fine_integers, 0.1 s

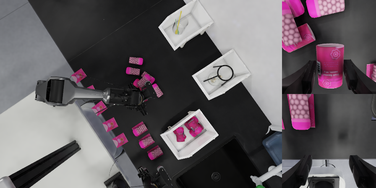R 175 -326 75, -1 1 -100, 0 -100 -1, 60. L 348 6 72, 10 -6 -99, -14 -99 5, 41. Camera 336 -26 935, 4 6 -100, 82 -57 0
17518,-32608,7454,-31351,48,151,6008,34789,633,7231,30755,-2176,1650,4077

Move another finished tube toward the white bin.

17503,-32602,7446,-31348,40,157,5974,34628,-1244,3499,31225,-666,1449,3062
